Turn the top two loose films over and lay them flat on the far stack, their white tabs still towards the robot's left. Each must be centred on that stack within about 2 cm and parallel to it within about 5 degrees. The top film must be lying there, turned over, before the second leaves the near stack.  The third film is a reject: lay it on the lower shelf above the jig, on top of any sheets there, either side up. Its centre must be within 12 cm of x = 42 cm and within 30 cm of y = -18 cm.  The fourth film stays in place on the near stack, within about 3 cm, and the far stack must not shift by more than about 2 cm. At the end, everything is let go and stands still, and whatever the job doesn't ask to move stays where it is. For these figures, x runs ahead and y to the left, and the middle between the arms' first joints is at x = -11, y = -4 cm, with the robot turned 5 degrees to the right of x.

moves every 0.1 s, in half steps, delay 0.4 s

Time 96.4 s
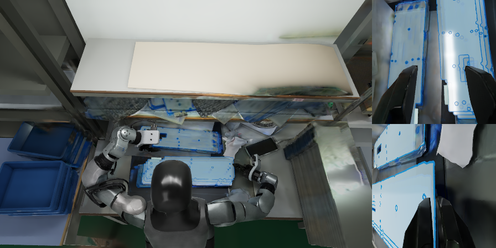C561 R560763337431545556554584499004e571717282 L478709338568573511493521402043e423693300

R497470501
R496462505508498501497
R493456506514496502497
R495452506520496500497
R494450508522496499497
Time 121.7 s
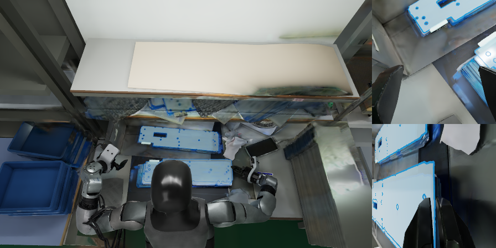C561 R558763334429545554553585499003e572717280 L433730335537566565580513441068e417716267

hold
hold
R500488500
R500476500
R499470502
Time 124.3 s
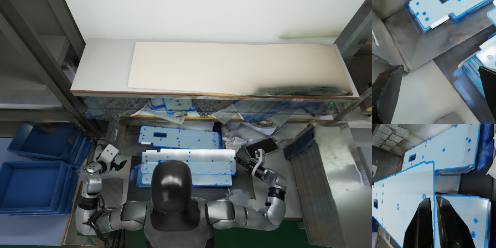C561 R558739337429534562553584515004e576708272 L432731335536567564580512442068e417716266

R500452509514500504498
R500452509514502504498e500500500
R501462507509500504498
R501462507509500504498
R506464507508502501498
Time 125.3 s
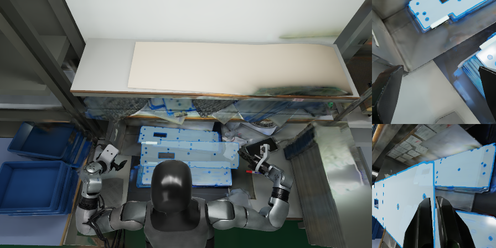C561 R559726340430525566552582524004e577706271 L432731335536567564580512442068e417716266

R503462508509502504498
R505462509509502504498
R506460511509502504498
R508456512509504504498e501502513
R508456512509504504498e500502515
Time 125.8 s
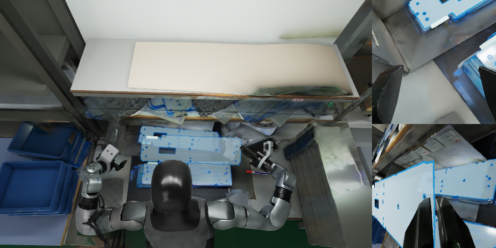C561 R560719342431521569552580528004e577704272 L432731335536567564580512442068e417716266

R510460511508504501498
R511466509506504501498
R510460511508504501498
R507466510507502503498
R502476505505502502498
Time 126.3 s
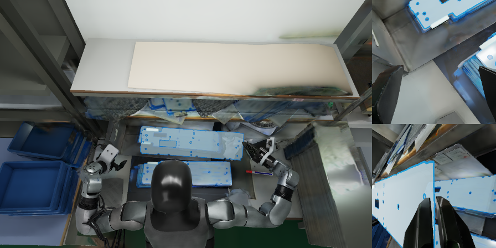C561 R561711344432516571552580532004e577704274 L432731335536567564580512442068e417716266

R499486502
R496488498
R496488498
R496486498505498504498
R498492499
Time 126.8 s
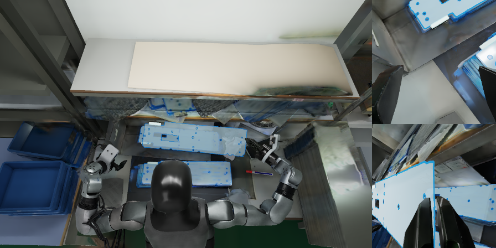C561 R563707346434515574553578532003e578702275 L432731335536567564580512442068e417716266

R498492499
hold
hold
hold
hold
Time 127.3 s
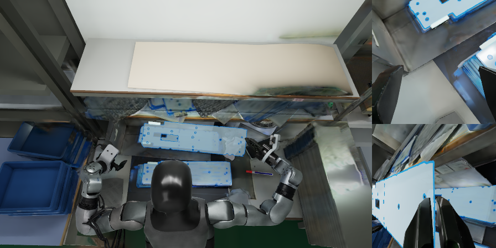C561 R563706346434513574553578533003e578702275 L432731335536567564580512442068e417716266

R503492508
R507482514499504502498
R509480519499506502498
R509482519499506502498
R511480520499506502498
R509486515497506501498
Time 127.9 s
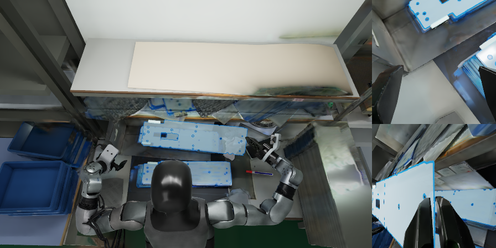C561 R563704347434511574552578535003e578702276 L432731335536567564580512442068e417716266

R506492520496508500498e496502523
R502494525496508500498e494506528
R502494529494508499498
R507502529490510498498
R504504530489510500498
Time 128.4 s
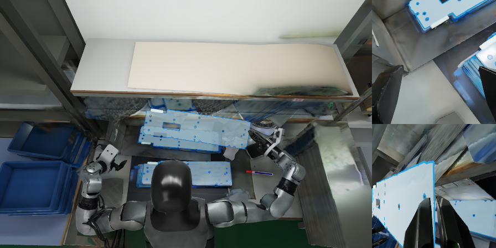C561 R565699351437509577552579533003e577699280 L432731335536567564580512442068e417716266

R503500523493508501498
R498502523493508501498
R496506529491508500498
R492504532493508501498
R494508532491508500498e487510534
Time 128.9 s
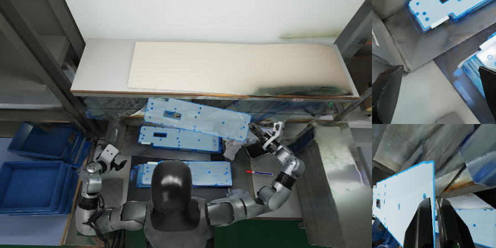C561 R565696358442510581553580527003e576699286 L432731335536567564580512442068e417716266

R493508534491508500498e484510535
R497508527492508499498
R502514525491510496498
R496512529490508498498
R490506533494508499498
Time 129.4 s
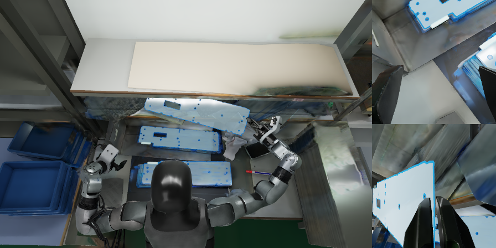C561 R563695364446512583552582522003e574700291 L432731335536567564580512442068e417716266

R490510533491508500498
R490510533491508500498
R491504529494508499498e482506529
R494520517496504498498e485518518
R500530504
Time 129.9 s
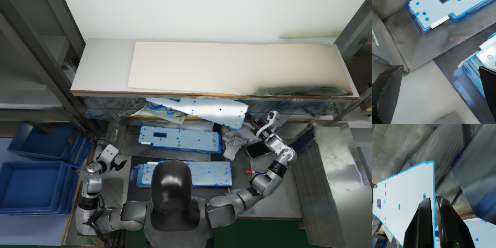C561 R563697371452517586553584513003e572701296 L432731335536567564580512442068e417716266

R503526499501502494498
R497518503
R498514505
R498510504502500496514
R497506503500500496510
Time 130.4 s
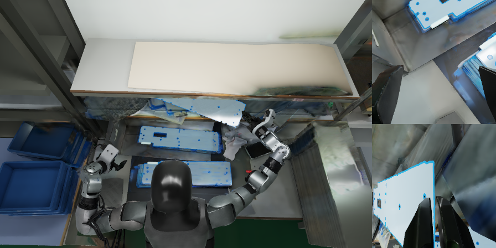C561 R562702374455520587552585507003e569703300 L432731335536567564580512442068e417716266

R495504502500500496506
R495502502
R495498502
R497496503
R508496497501498498505
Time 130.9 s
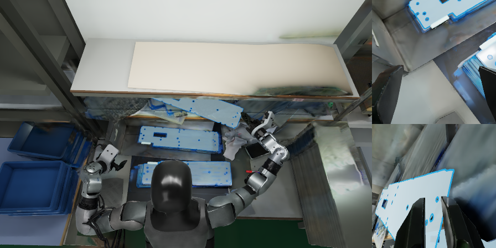C561 R562705374455520587553585508013e569706299 L432731335536567564580512442068e417716266

R519496491499498497505
R524502491
R517504486498498495507
R518502480501498492507
R522498475502498490500
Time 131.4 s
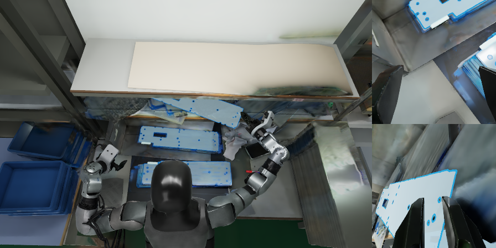C561 R562703374455519587553584509016e569705299 L432731335536567564580512442068e417716266

R519496473503498488500
R519492473505498489500
R518494475505498489500
R514492484503498493500
R511492485503500493506
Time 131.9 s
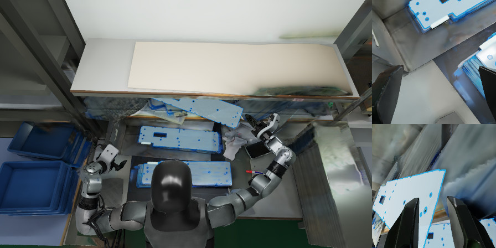C561 R567703370455520587556582511024e572702296 L432731335536567564580512442068e417716266

R510496483501500494506
R509494480503500493500
R505486480504498495500
R504486482504498495500e510490478
R505486485e510488478
